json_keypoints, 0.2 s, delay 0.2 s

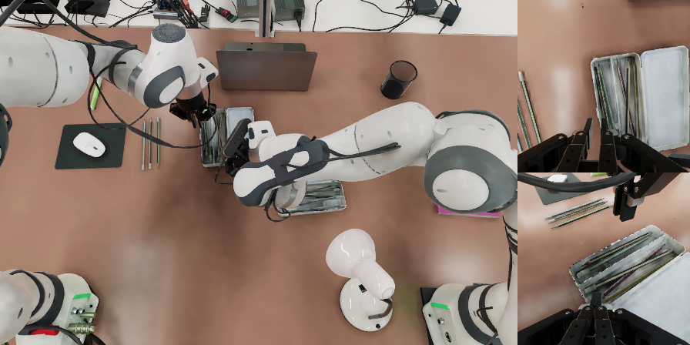R 422 115 36, 30 61 -74, 91 -42 1, 1. L 511 204 94, -1 -2 -100, -1 -100 2, 14. Camera -23 14 965, 39 0 -92, 3 -100 1
{"right": {"points": [386.8, 42.5, 124.3, 413.0, 119.8, 35.7, 431.6, 111.1, 36.0]}, "left": {"points": [512.1, 206.9, 213.9, 510.5, 187.5, 94.3, 510.9, 221.1, 93.6]}}

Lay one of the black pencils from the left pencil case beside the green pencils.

{"right": {"points": [383.1, 38.4, 121.8, 408.1, 114.8, 32.1, 426.4, 106.2, 32.2]}, "left": {"points": [524.1, 186.1, 190.3, 524.6, 169.6, 70.2, 524.6, 203.7, 70.4]}}
